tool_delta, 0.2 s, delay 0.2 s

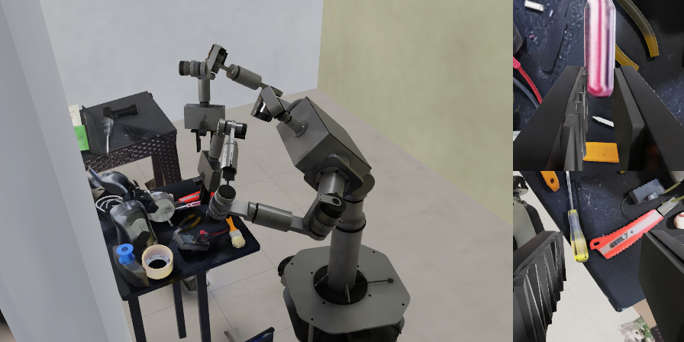R -189 1002 1613, -2 98 -18, -100 0 10, 40. L -189 1124 1462, -25 96 -10, -35 1 94, 13. Base. Camera 1246, 0 56 83, 100 0 0

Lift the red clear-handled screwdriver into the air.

R500500500500500500499 L501502485493501529487 B500500500
